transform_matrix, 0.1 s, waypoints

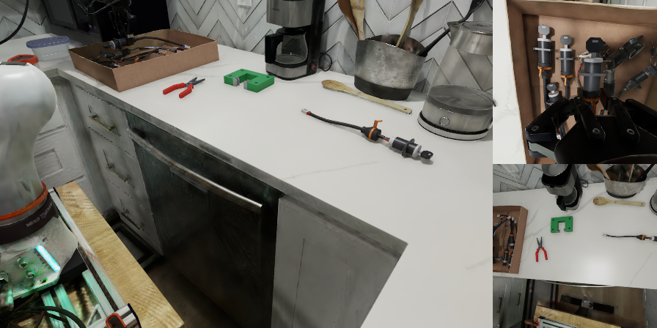R 492 546 111, -2 3 -100, -12 99 3, 31. Camera 37 -607 392, 54 61 -58, 75 -67 -2
matrix: -0.993 -0.119 -0.025 0.492 -0.119 0.993 0.025 0.546 0.021 0.028 -0.999 0.111; gripper: 0.031

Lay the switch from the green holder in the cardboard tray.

matrix: -0.996 -0.091 -0.005 0.506 -0.091 0.996 -0.004 0.549 0.005 -0.003 -1.000 0.088; gripper: 0.000
